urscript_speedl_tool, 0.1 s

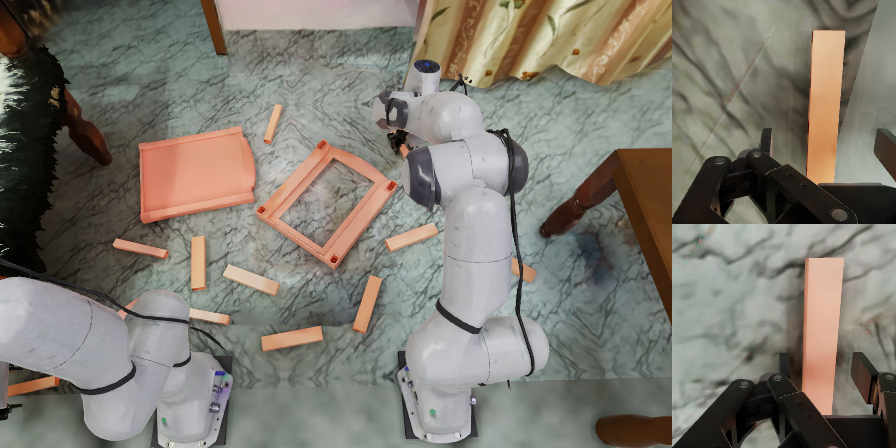R 241 1092 840, 0 100 0, -91 0 -41, 51. L -755 1086 103, 8 99 13, 24 10 -97, 79. Camera 1114, 1 89 46, 100 -2 0

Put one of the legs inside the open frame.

speedl(in_tool([0.014, 0.002, 0.006, 0.00, 0.00, 0.00]), a=5) # right
rq_move(228) # right
speedl(in_tool([-0.001, 0.000, 0.004, 0.00, 0.00, 0.00]), a=5) # left
rq_move(26) # left
